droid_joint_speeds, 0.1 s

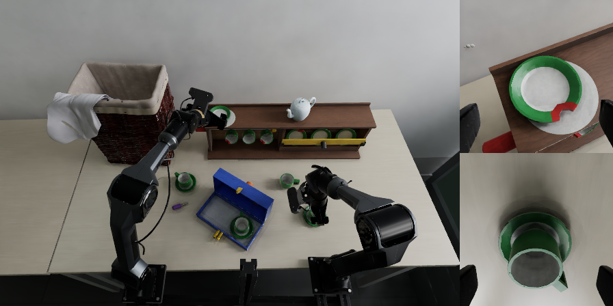R joints 16 87 -38 -13 50 -64, 205 -283 77, 0 -18 -98, 100 -5 1, 97. L joints -25 114 -98 -1 30 1, 513 68 246, 70 -32 -64, -42 -91 -1, 99. Camera -158 4 998, 55 0 -83, -3 -100 -3

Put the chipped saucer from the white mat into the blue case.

[0.00, 0.00, 0.00, 0.00, 0.00, 0.00, 0.02, 0.00, 0.00, 0.00, 0.00, 0.00, 0.00, 0.00]
